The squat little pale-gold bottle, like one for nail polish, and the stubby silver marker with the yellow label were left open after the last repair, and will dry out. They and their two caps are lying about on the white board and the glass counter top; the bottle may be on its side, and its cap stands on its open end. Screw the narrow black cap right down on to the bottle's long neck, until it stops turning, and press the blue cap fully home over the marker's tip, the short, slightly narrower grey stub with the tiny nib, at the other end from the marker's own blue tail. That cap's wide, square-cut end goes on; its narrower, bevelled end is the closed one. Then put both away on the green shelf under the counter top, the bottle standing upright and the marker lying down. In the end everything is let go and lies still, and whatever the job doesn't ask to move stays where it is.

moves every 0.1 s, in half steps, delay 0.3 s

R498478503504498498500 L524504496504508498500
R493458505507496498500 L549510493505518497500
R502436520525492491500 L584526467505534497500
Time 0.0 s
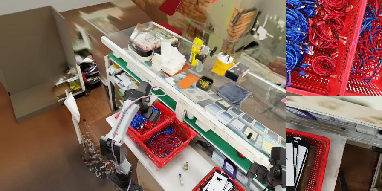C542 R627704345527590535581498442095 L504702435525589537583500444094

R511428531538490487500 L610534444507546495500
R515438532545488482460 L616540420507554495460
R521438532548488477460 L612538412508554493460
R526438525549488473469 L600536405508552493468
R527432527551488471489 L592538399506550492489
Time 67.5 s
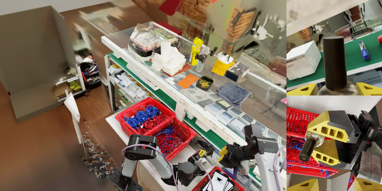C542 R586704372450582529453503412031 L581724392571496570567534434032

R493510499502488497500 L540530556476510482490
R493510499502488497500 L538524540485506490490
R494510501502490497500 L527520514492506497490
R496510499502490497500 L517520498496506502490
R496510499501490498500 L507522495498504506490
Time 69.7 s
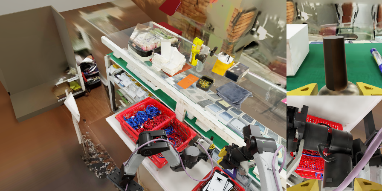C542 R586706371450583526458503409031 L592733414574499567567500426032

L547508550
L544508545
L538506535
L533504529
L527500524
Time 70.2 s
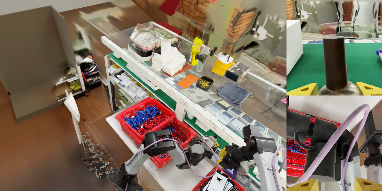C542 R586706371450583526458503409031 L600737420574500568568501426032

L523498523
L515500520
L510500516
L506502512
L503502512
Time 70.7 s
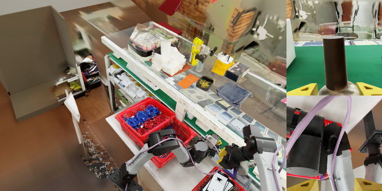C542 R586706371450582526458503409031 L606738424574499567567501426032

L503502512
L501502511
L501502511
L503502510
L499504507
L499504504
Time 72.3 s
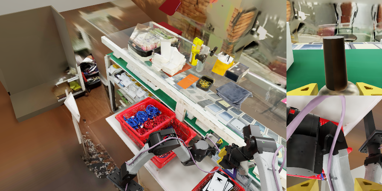C542 R586706371450582526458503409031 L607738426575498566566499425032

L500498500
L500500500502500501517
L500500500502500501517
L500498500502500501516
L501500496
L501500496
L501502496
L493498489
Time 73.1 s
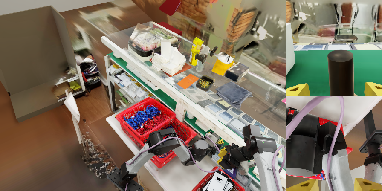C542 R586706371450582526458503409031 L607737426574498567567500426048

L486494482
L467488467
L449482455
L430470437
L421454428
L442442447500498490500
L467434474501496483500
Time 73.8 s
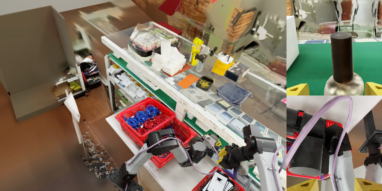C542 R586706371450582526458503409031 L602740423575501566566502425048

L487440495500496480500
L488454499500496484500
L490454500500498484500
L491454498500498484500
L491456498500498484500
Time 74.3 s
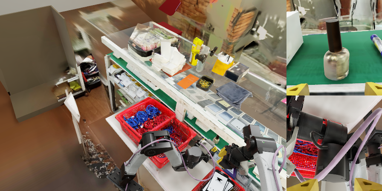C542 R586706371450582526458503409031 L595739415575504566566505425048

L492464497500500487500
L495480496500500490500
L498494496
L502502497
L502504497
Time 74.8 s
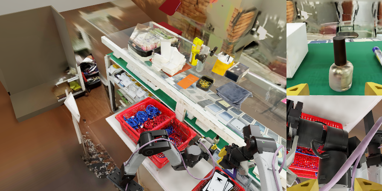C542 R586706371450582526458503409031 L594733415574499567567502426048

L501506498
L503506500
L503508500
L503506500
L503506500
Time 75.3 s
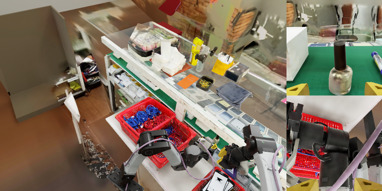C542 R586706371450582526458503409031 L594732415574498567567500426048

L503506500
L503506500
L503506500
L501506498
L501506498
L503506500
L502506501
L502504501
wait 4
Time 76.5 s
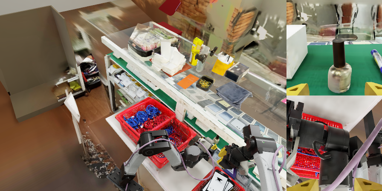C542 R586706371450582526458503409031 L594733415574498567567501426048

done
